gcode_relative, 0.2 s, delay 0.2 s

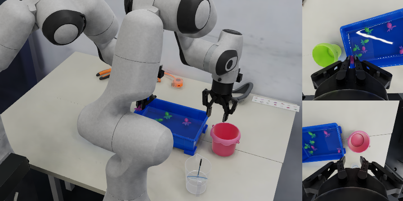R 507 -365 190, -15 1 -99, -10 -99 0, 52. L 521 -42 126, 2 10 -99, -20 -97 -11, 12. Camera -643 -614 1130, 73 33 -60, 41 -91 0

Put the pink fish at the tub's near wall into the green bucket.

T1 G91 G1 X21.8 Y40.7 Z-20.5 A-0.9 B-6.2 C0.7 S52.2
T2 G91 G1 X9.0 Y47.0 Z5.1 A-1.7 B0.7 C0.1 S0.4
